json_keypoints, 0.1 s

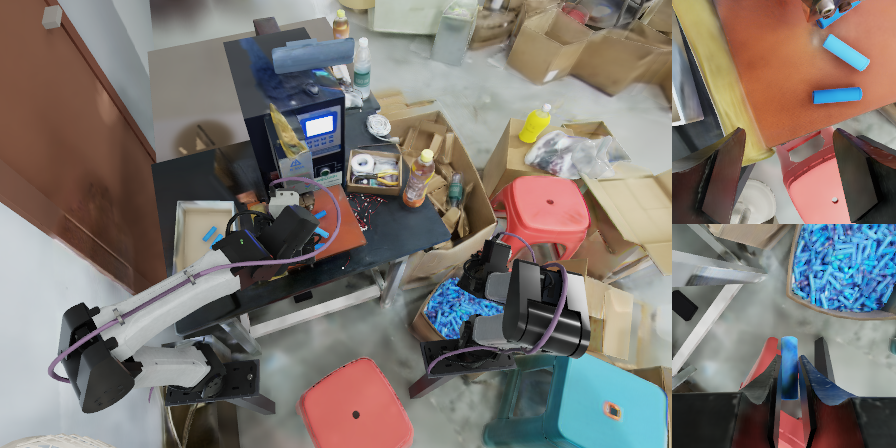R 201 -374 -47, 52 -22 -82, -57 -81 -15, 13. L 243 94 181, 72 -8 -69, -11 -99 -1, 72. Camera -150 12 887, 53 -4 -85, -10 -100 -2
{"right": {"points": [138.0, -347.3, 51.6, 210.2, -360.0, -44.9, 191.2, -387.0, -49.8]}, "left": {"points": [156.3, 103.2, 263.8, 237.7, 48.4, 181.0, 248.0, 139.6, 181.5]}}

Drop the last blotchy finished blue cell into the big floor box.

{"right": {"points": [163.9, -387.0, 46.4, 241.0, -410.9, -42.9, 229.5, -426.9, -46.3]}, "left": {"points": [151.9, 77.9, 268.9, 242.7, 28.6, 192.4, 245.5, 120.5, 191.9]}}
